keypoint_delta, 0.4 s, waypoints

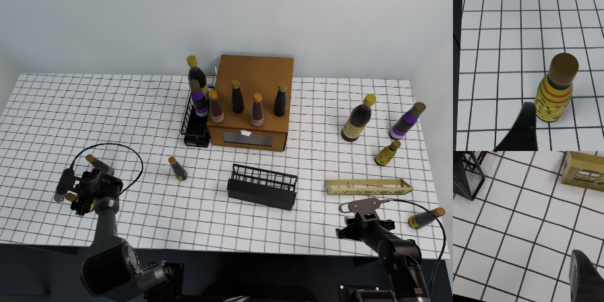R 275 851 182, -9 86 51, 99 1 16, 24. L -550 847 281, -75 65 12, 15 0 99, 69. Camera 1029, -9 90 43, 100 10 0

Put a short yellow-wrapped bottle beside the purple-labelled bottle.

R500500500 L437554509500501503499499494
